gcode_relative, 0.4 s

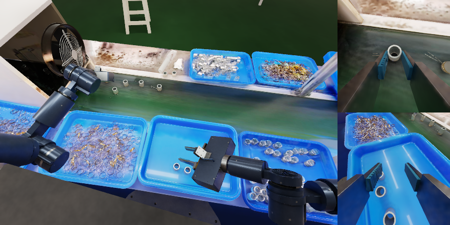R 348 3 92, 20 74 -64, 96 -27 -1, 43. L 680 514 19, 62 15 -77, 23 -97 0, 24. Base. Head 14 57. Camera 152 21 676, 52 12 -85, 25 -97 1

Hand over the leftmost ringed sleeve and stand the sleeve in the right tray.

T1 G91 G1 X0.0 Y0.0 Z0.0 A0.0 B0.0 C0.0 S42.5
T2 G91 G1 X-0.9 Y-2.1 Z11.5 A-0.4 B-0.1 C0.3 S18.2
